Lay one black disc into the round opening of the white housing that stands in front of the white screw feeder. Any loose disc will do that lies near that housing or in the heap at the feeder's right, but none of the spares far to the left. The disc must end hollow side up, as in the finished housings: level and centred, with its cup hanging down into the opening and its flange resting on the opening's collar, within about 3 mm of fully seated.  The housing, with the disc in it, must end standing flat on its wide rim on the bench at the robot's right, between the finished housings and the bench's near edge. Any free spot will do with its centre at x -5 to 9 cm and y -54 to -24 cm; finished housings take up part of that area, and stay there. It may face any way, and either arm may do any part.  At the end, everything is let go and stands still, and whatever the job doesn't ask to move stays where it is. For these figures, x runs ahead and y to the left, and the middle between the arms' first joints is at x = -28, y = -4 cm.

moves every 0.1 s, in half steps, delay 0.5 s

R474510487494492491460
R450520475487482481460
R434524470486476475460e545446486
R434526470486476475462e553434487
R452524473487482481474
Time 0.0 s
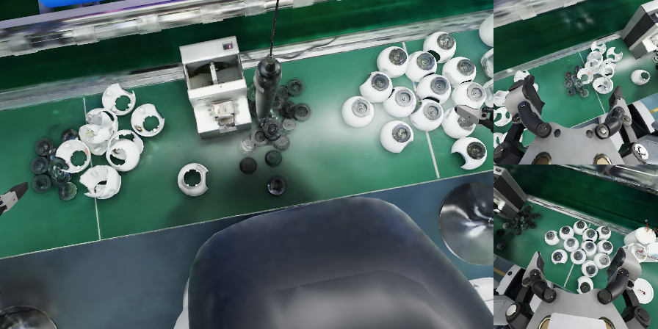C581 R601671312457557570584498554115e623679206 L385666274516560579597503478121e408676167

R452524475487482481487
R444526472485480479500e542436514
R451520477489482482500e541432509
R454522474489482480500
R446526470488480478500
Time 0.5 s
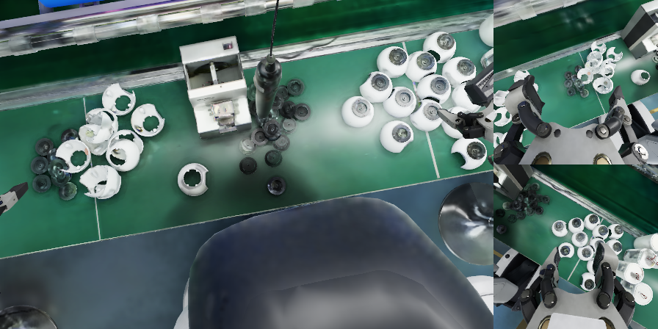C581 R589676306457570557574491567054e630671206 L385666274516560579597503478121e408676167

R454522476489482482500e528436535
R454522476489482482500e528424548
R444526470486480477500
R452522475487480481500
R454522476489480482500
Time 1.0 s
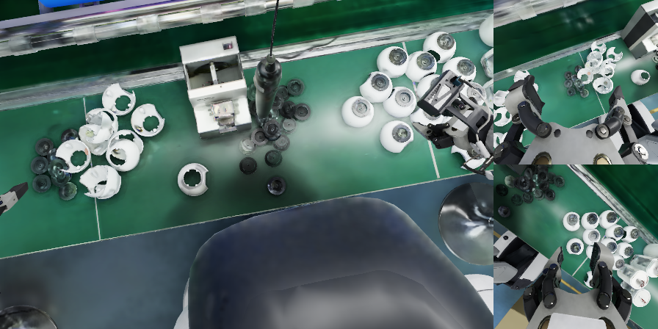C581 R576681300462582543561487578052e637657211 L385666274516560579597503478121e408676167

R446526472488480478500
R454522476489482482500
R456524476489480480500
R448528472486478477500
R458524476489480480500
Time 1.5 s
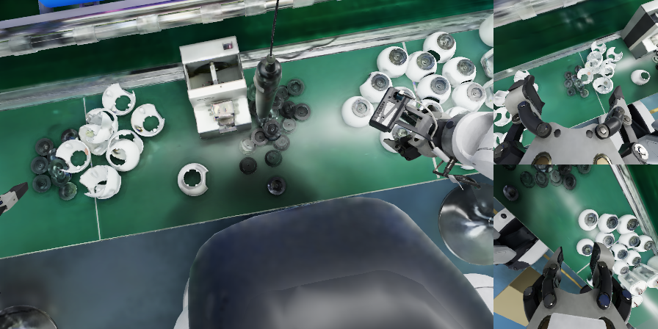C581 R563687293471592528546487588052e641638227 L385666274516560579597503478121e408676167

R459524479489482480500
R448528472486480477500
R457524478489482482500
R457526478491480482500
R448528474488480478500
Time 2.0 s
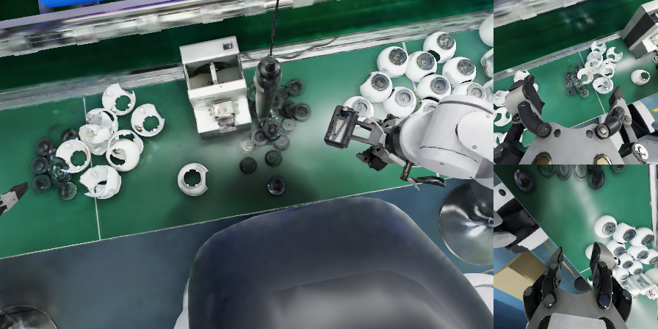C581 R553692288482597516531490595052e635621246 L385666274516560579597503478121e408676167

R455524478489482482500
R455526480495490491500
R448530474e434494541
R439534469
R459526479
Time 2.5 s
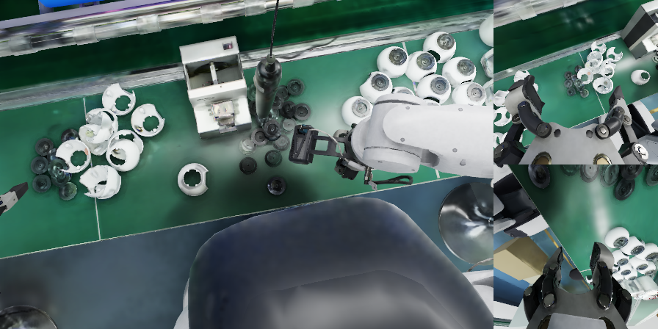C581 R540699281498600503514497599052e616608266 L385666274516560579597503478121e408676167

R458526476
R450530475
R450532473
R459528479
R476516488
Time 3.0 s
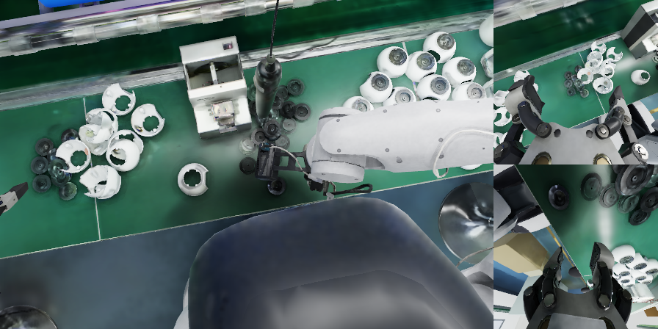C581 R529706276501600502512498599052e599607277 L385666274516560579597503478121e408676167

R480512488
R477514490
R478514488
R483512491
R485510491
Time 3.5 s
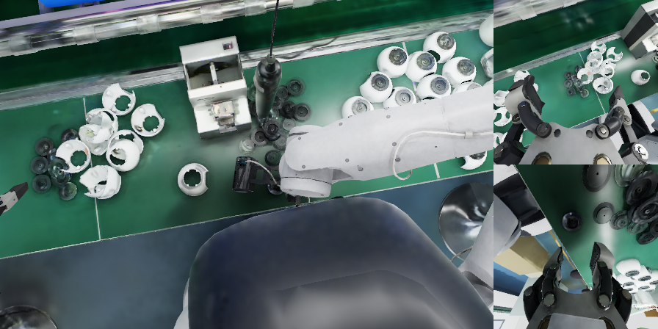C581 R520711271501600502511498599052e589610282 L385666274516560579597503478121e408676167

R487508494
R489506494
R491506494
R491506494
R491506494
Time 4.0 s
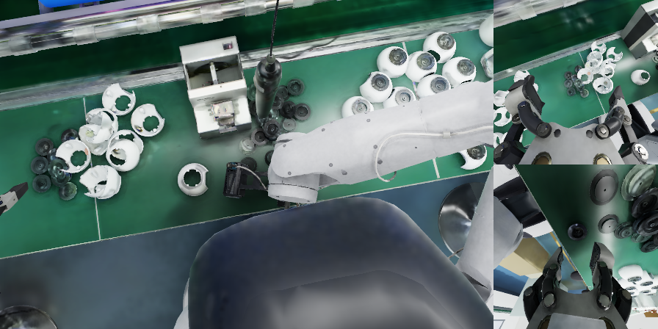C581 R515714269501600502511498599052e584612284 L385666274516560579597503478121e408676167

R492504497
R496502497
hold
hold
hold
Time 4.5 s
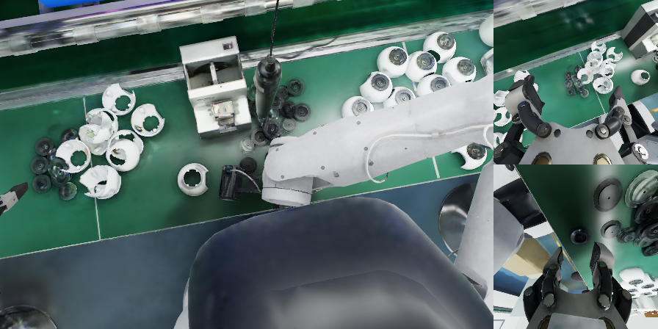C581 R513715268501600502511498599052e581613284 L385666274516560579597503478121e408676167

R499512504
R503522507
R507524507
R506516503
R504512503
R502514502
R502514502
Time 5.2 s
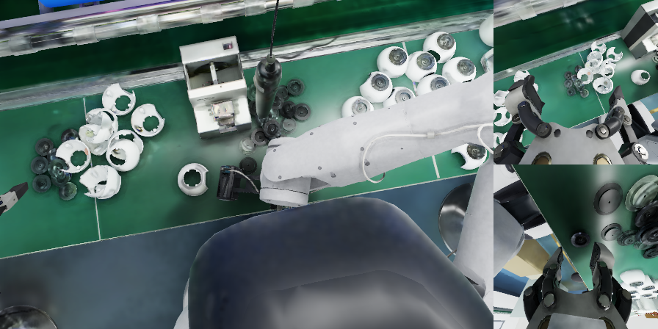C581 R513717269500600502511498599052e580614285 L385666274516560579597503478121e408676167

R502512500e490494500
R502512500e488492500
R503510505
R503510505
R502506502
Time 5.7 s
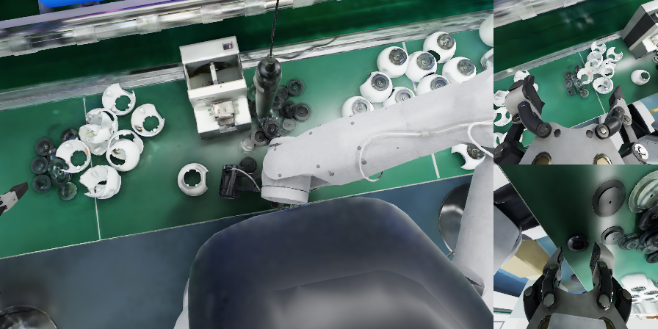C581 R513721269500600501511499599052e580616285 L385666274516560579597503478121e408676167

hold
hold
hold
R500500500500500500472
R500500500500500500472
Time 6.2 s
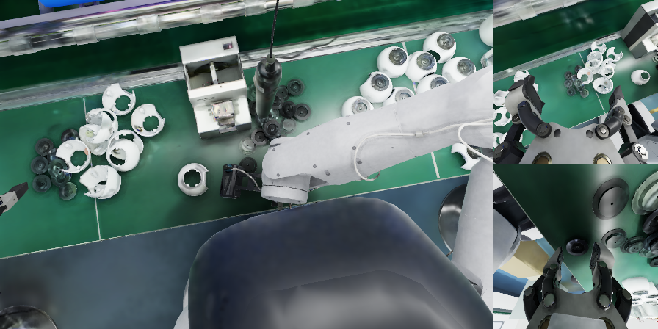C581 R514723270501600502511498599052e578615285 L385666274516560579597503478121e408676167

R500500500500500500482
R500500500500500500486
R500500500500500500486
R500500500500500500486
R498480500
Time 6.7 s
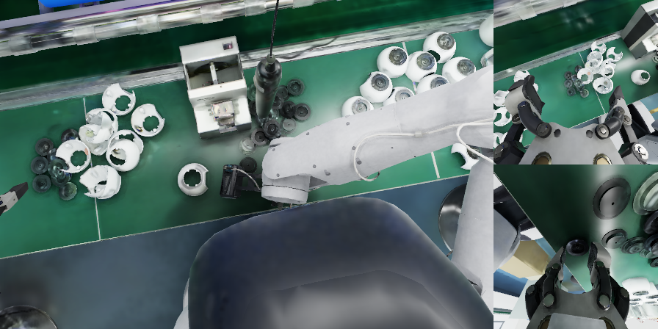C581 R514723270501600502511498599038e578615285 L385666274516560579597503478121e408676167

R496460499
R469436505
R446424509502498500490
R427444511
R425468509
R426480505500496500490
R424488505
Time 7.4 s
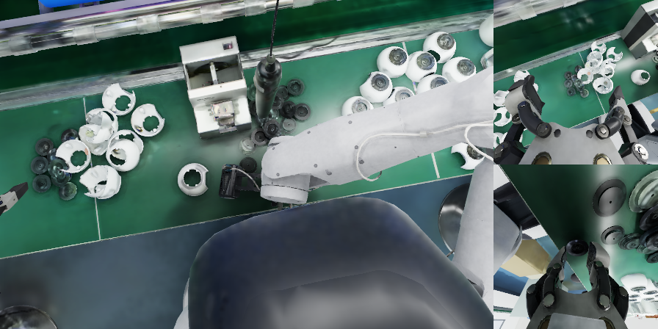C581 R511715270502600501511499599038e576613285 L385666274516560579597503478121e408676167

R424496505
R424500503
R424500503500498500490
R429500502
R441500500500498500490
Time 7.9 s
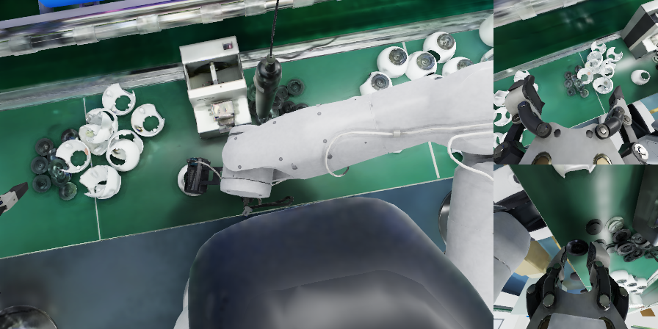C581 R494708272501600502509498600038e565610284 L385666274516560579597503478121e408676167

R451500499
R474500499e472492489
R478500498e478490488
R479498504502498500490
R477498504
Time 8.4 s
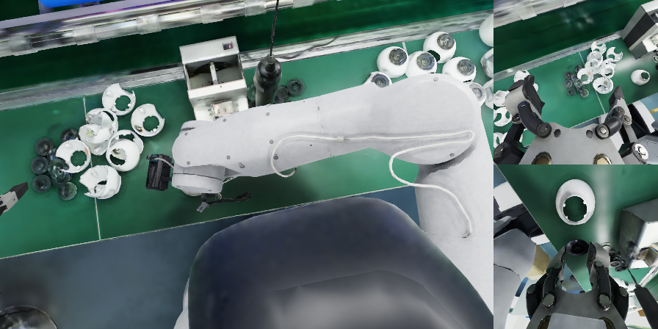C581 R476708274501600502508498600038e550613282 L385666274516560579597503478121e408676167

R482498501
R486500500
R488500500
R488500500
R488498498
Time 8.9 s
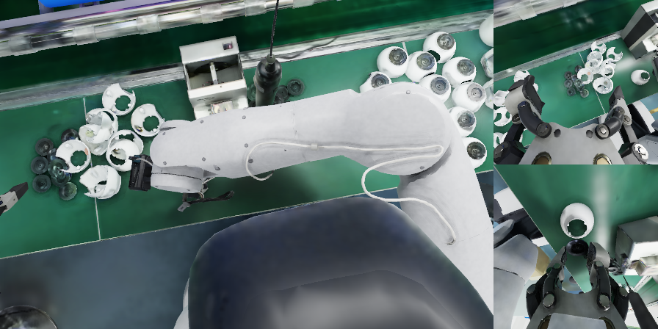C581 R470708274500600502507498600038e544614280 L385666274516560579597503478121e408676167

R490498498
R490498498
R494500499
hold
hold
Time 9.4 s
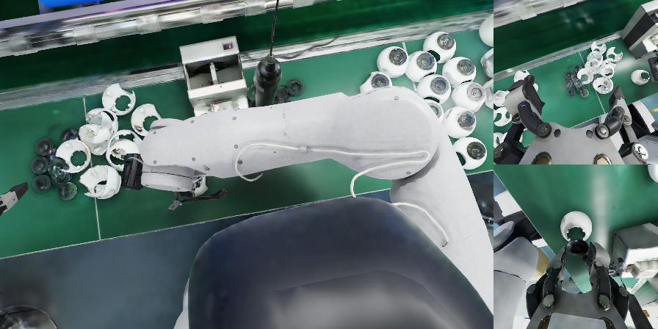C581 R467708274500600503507497600038e541615279 L385666274516560579597503478121e408676167

hold
R501510496
R501520496
R502524498
R502514500
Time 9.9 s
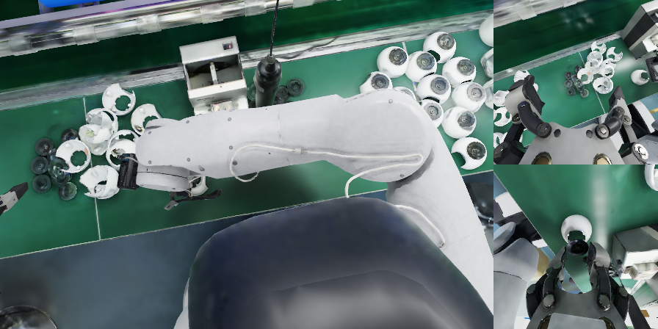C581 R466709274500600502507498600038e540616278 L385666274516560579597503478121e408676167

R500510502
R500510502
R502512500
R500512500
R500512500
R500512502
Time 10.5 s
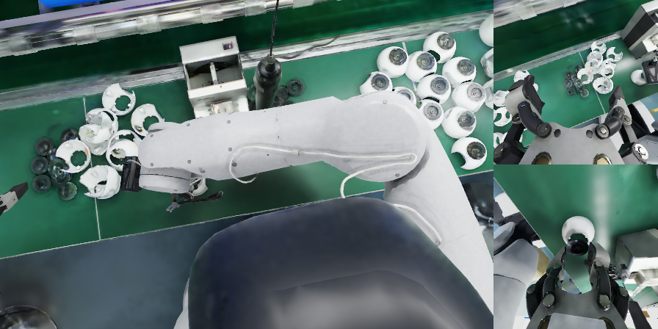C581 R466712274500600502507498600038e539617278 L385666274516560579597503478121e408676167

R502510502
R500506502
hold
hold
hold
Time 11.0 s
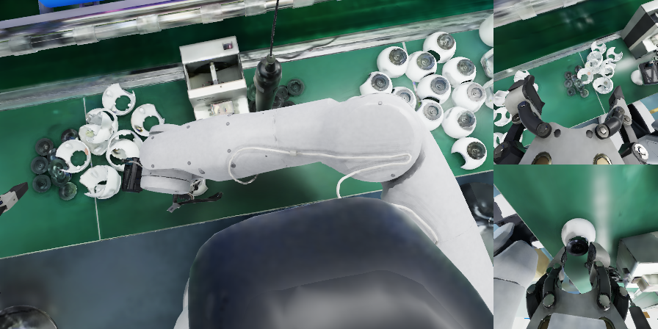C581 R466715273500600502507498600038e539619278 L385666274516560579597503478121e408676167

hold
R502500500500500500540
R500498500500500500540
R500500500500500500540
R500502500500500500522
R500514500500500500509
R500524500
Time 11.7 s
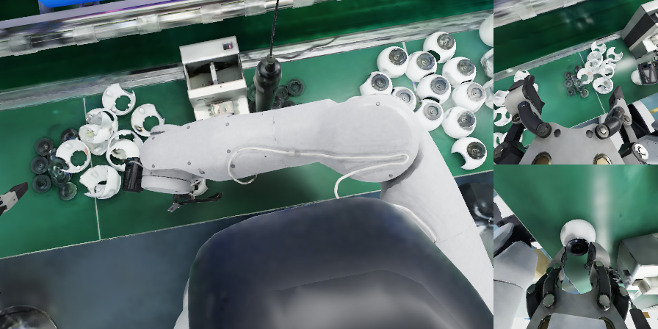C581 R466715274500600502507498600056e538619278 L385666274516560579597503478121e408676167

R502526498
R500522498
R500518500
R500510500e491496494
R500508500e491494494
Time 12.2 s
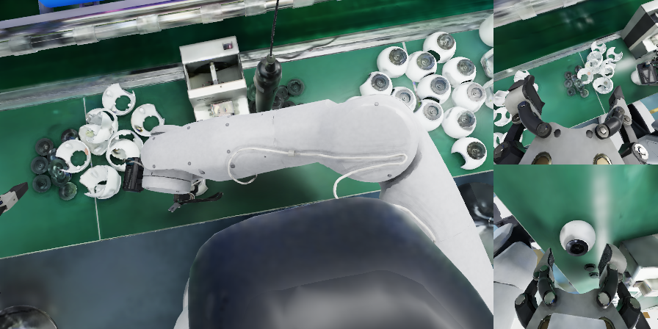C581 R466718274500600502507498600087e538620278 L385666274516560579597503478121e408676167

R500508502
R500510500
R498510498
R498510500
R500508500
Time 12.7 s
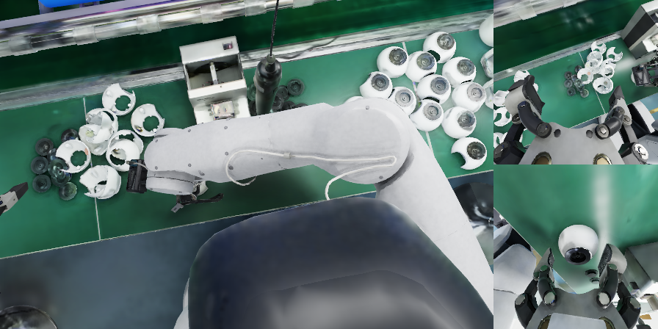C581 R466722274500600502507498600087e537622278 L385666274516560579597503478121e408676167

R500504498
hold
hold
hold
R500500498498498500494
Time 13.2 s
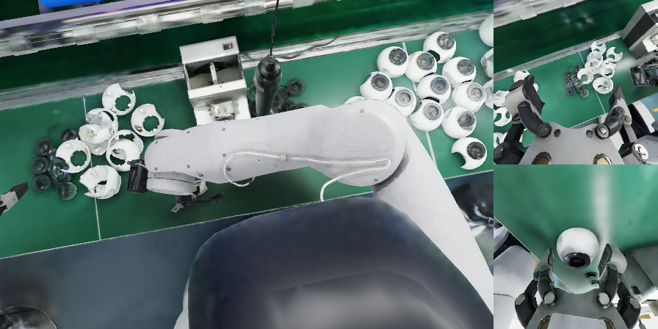C581 R466724274500600502507498600087e536623277 L385666274516560579597503478121e408676167

R500500500498498500494
R500500500500500500489
R500500500500500500489
R500500500500500500489
R500500500500500500489
R500500500500500500489
R500500500500500500489
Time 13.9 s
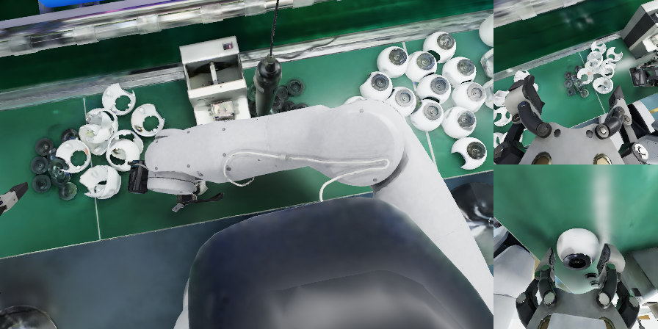C581 R466724274500600502507498600080e536623277 L385666274516560579597503478121e408676167

R500500500500500500494
R500500500500500500494
R500478500500500500494
R500456500500500500504
R526452503
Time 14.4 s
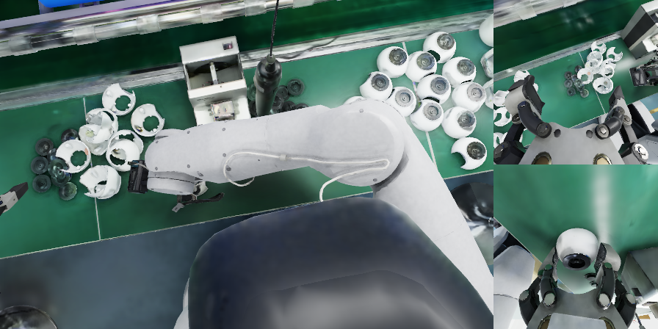C581 R466724274500600502507498600070e536622277 L385666274516560579597503478121e408676167

R554460505
R554472505500504500500
R556482506
R567492502
R577496503500504500500
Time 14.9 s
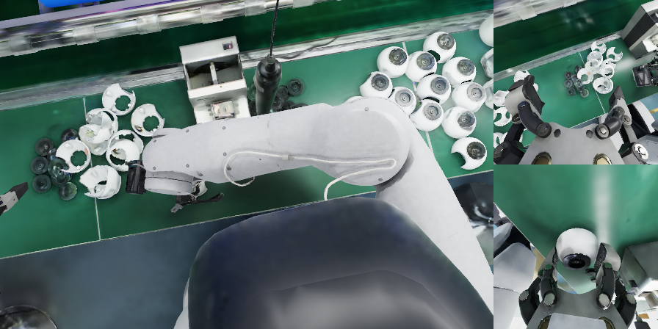C581 R469718273501600501506498600071e540618279 L385666274516560579597503478121e408676167

R550496505
R550496507
R562498505
R578498506502504500500
R550498505
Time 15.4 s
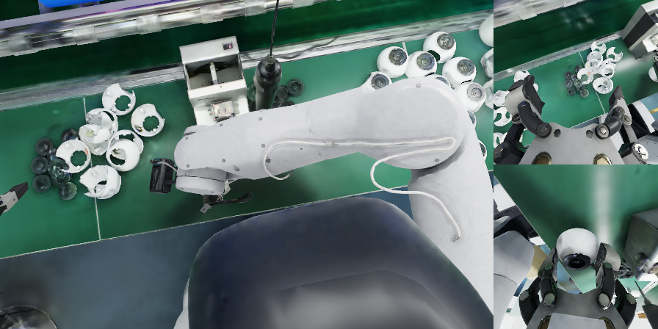C581 R483715273501600501508499600071e552612282 L385666274516560579597503478121e408676167

R550498507
R561498509
R576498509500504500500
R548496506
R550496507
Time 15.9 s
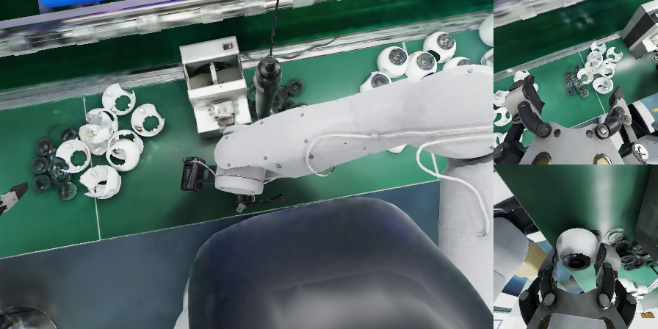C581 R498715273501600502509498600071e566609283 L385666274516560579597503478121e408676167

R561498509500502500500
R577498512
R547498510
R547498510500504500500
R561498513
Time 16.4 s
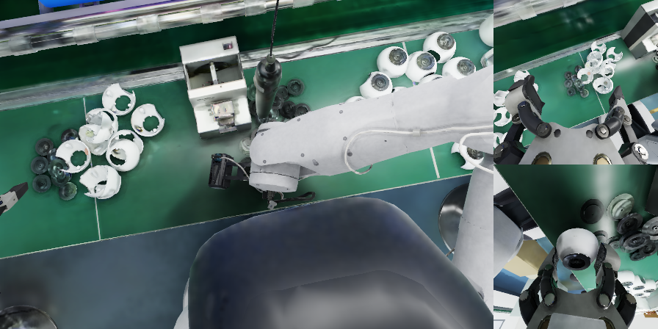C581 R510715274500600502510498599071e576606283 L385666274516560579597503478121e408676167

R574498515500504500500
R547496510e554502483
R547498510e554504481
R561498513500504502500
R574498515500506500500
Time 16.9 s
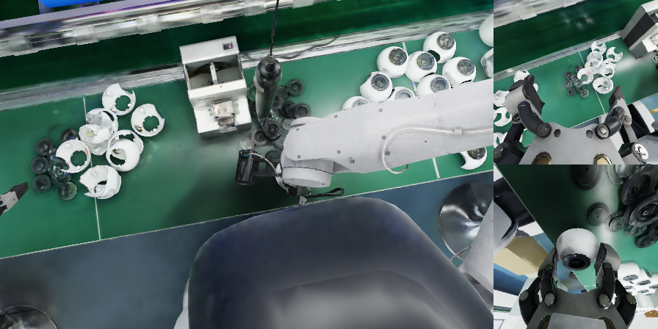C581 R528715277501600501512499599071e590604279 L385666274516560579597503478121e408676167

R547498512
R547504510
R555510512
R555512512
R543510510
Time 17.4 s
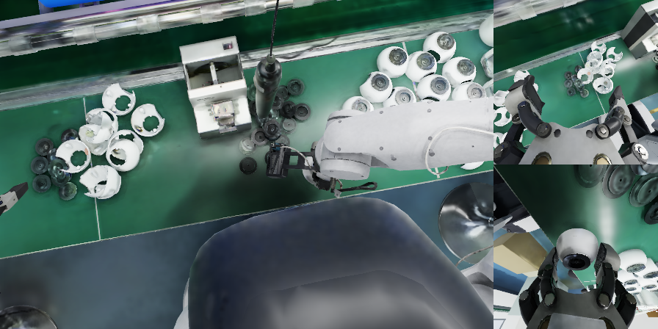C581 R541715280501600501513498599071e602604274 L385666274516560579597503478121e408676167

R525504507
R513512504
R508518503
R508522499
R508518501
